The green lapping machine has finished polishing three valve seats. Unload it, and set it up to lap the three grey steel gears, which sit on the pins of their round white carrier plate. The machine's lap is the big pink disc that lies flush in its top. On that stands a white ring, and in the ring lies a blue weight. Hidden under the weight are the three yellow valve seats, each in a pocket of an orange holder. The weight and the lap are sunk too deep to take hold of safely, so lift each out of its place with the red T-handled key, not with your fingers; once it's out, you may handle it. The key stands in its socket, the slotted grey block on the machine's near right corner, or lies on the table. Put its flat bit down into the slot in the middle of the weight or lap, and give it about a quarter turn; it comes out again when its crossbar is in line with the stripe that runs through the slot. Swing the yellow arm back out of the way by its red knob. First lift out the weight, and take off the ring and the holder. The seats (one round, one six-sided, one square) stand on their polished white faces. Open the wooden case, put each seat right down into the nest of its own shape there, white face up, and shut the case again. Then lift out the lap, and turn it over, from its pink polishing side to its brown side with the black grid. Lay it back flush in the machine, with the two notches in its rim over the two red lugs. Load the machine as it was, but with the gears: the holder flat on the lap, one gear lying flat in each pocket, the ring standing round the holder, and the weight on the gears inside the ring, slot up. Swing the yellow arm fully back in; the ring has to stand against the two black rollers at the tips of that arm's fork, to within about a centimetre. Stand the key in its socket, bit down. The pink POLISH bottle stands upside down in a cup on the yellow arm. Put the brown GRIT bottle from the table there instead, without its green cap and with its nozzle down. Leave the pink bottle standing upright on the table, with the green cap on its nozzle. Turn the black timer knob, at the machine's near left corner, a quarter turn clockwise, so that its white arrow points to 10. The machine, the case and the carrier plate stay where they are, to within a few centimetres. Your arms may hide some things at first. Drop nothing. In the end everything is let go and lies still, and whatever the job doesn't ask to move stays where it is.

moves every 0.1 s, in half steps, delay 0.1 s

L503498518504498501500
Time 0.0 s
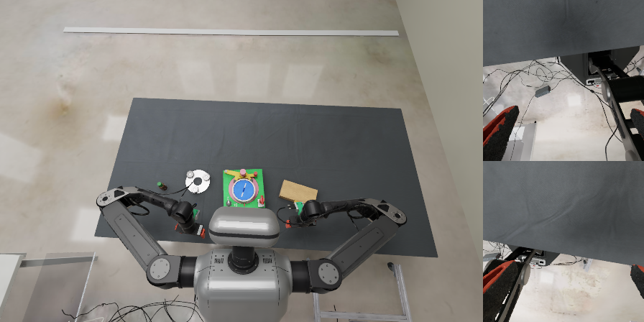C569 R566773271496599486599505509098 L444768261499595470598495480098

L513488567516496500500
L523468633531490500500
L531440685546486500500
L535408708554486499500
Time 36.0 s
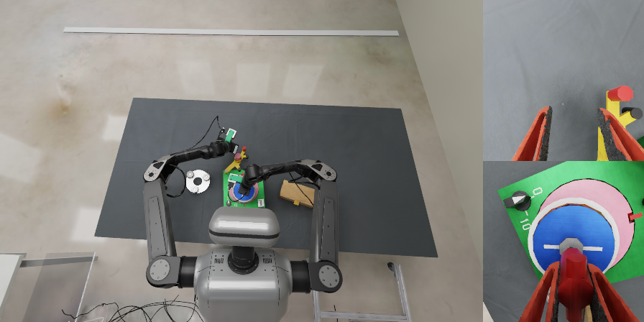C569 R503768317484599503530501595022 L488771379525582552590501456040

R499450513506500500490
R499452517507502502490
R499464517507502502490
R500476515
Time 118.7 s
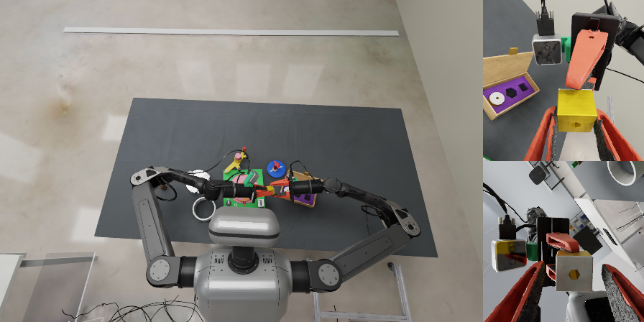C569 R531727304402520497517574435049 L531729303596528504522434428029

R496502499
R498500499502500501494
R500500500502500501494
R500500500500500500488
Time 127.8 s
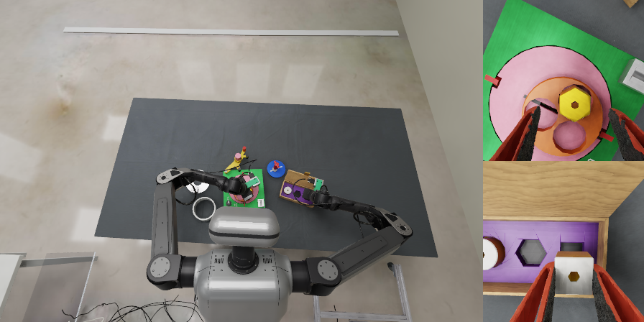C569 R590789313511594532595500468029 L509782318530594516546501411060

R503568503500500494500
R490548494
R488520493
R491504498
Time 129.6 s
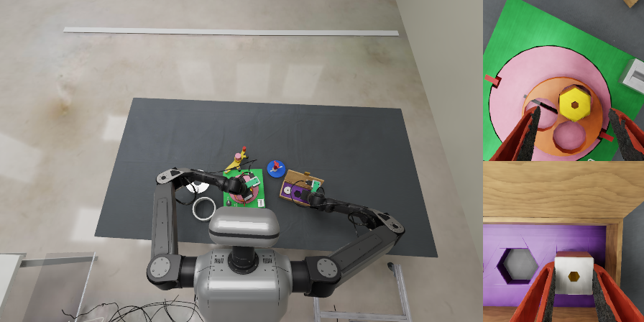C569 R590798314514593534594498467029 L509782318529594516546501411060

R498506494
R498504494
R501502496
hold
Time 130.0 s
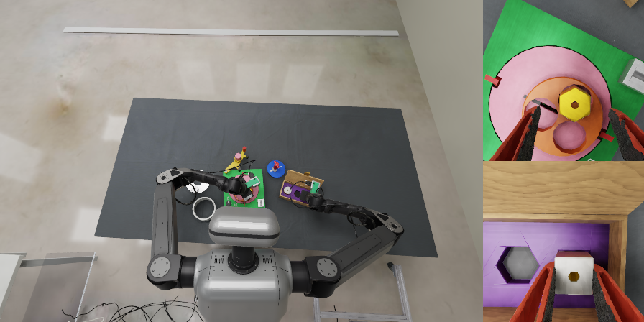C569 R590799313515593535595497468029 L509782318529594516546501411060

hold
R501502498
R502504499
R502506499
R502506501
R501506502
R501506504
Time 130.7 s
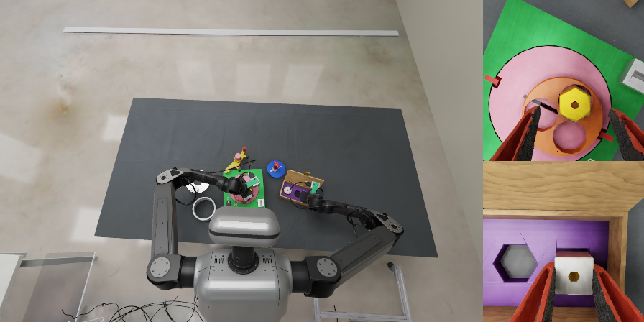C569 R590800313515593535595497468029 L509782318529594516546501411060

R501506504
R501504502
hold
hold
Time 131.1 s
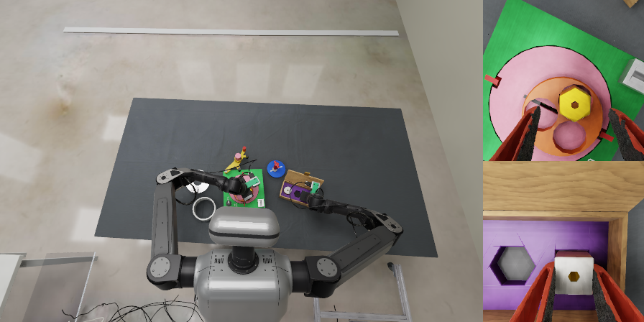C569 R590800313515593535594497467029 L509782318529594516546501411060

hold
R499508502
R501514502
R500512500500498500514
R500506500500498500508
hold
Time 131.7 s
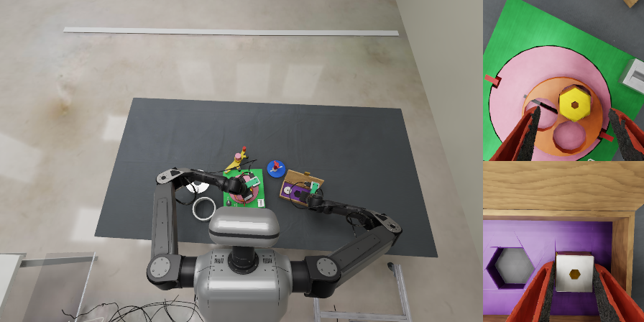C569 R590802313515592535595497468036 L509782318529594516546501411060

hold
hold
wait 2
R502488499
R502476499
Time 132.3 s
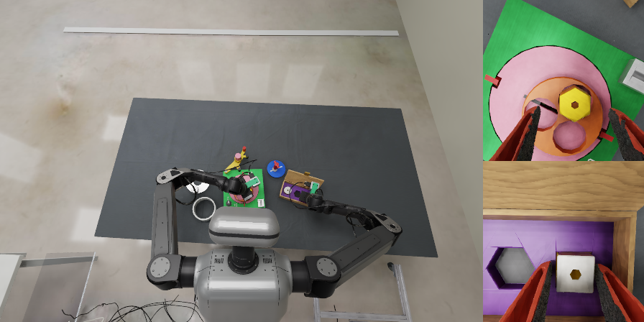C569 R590802313514593535595497468037 L509782318529594516546501411060

R504466501
R507462504
R507462504503502497523
R507462504501502498523
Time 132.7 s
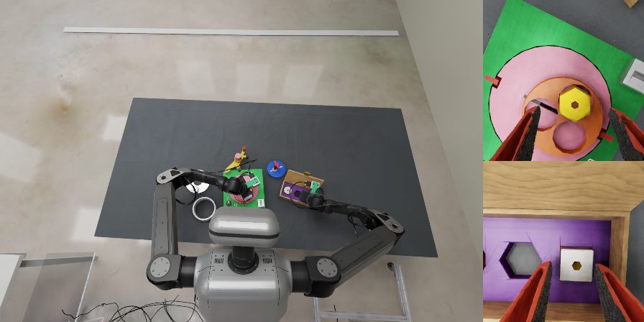C569 R589797313514593535595497469046 L509782318529594516546501411060

R502462501502502499513
R505460505
R507464502
R507476504
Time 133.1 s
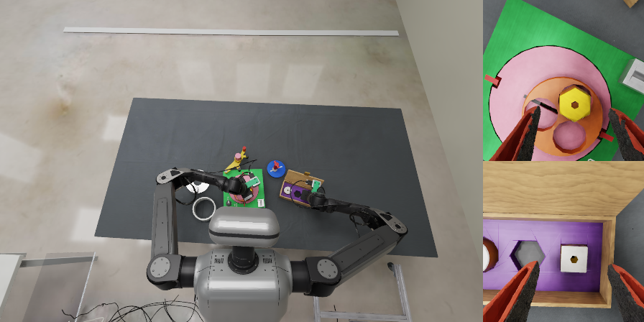C569 R589792313514593535595497469059 L509782318529594516546501411060

R507488502
R504494501
R504496499
R504496499
R504496499
R504496501
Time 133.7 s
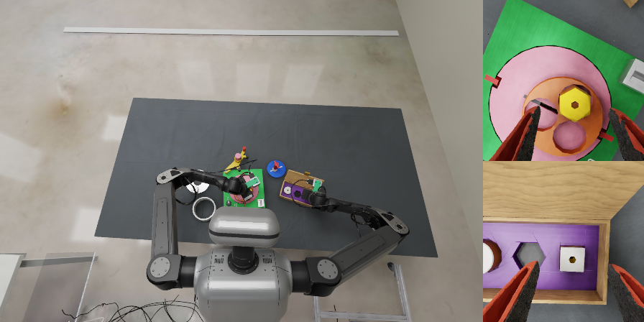C569 R590790313514592535595497468059 L509782318529594516546501411060

hold
hold
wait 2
L502512499499500498494
L506524498499502498494
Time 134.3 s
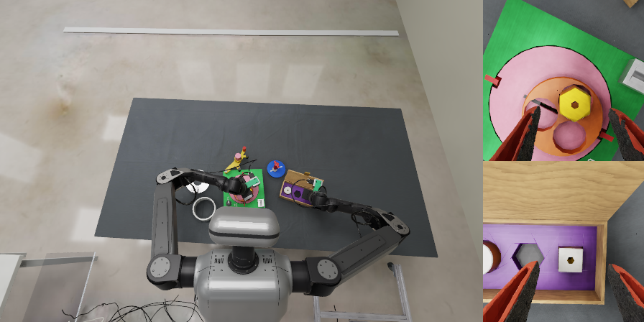C569 R590790313515592535595497468059 L509783318529594516546501411058

L504522499499502498495
L500520500
L499524502
L497520503
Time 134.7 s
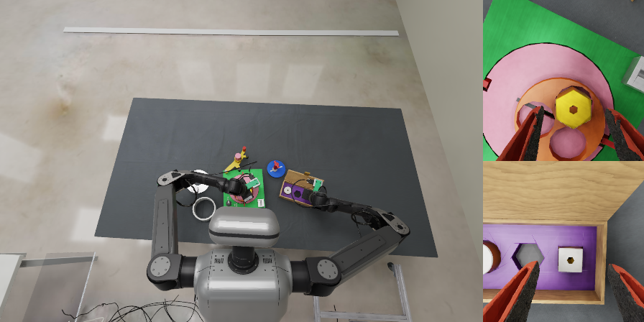C569 R590790313515592535595497468059 L509787318530594516545501411053

L498522501
L499522502
L499518502
L499512498
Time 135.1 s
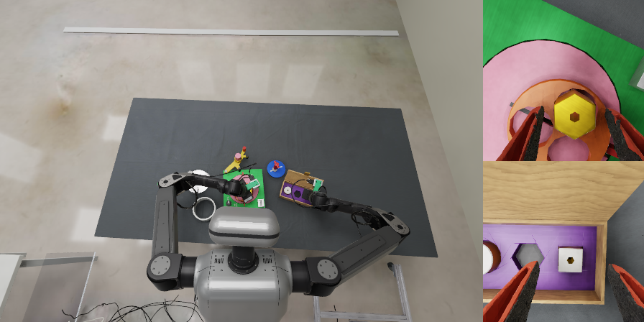C569 R590790313515592535595497468059 L509791317530594515545500411053

L499506502
L499504502500500500494
L499502502500500500494
L499500504500500500488
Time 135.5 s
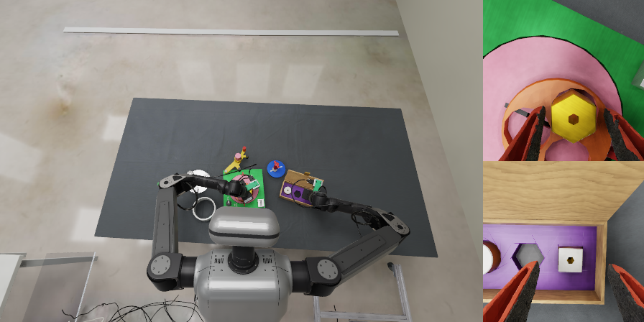C569 R590790313515592535595497468059 L509792317530594515545500411050

L499500502500500500488
L499500502500500500488
L500500500500500500488
L501500502500500500488
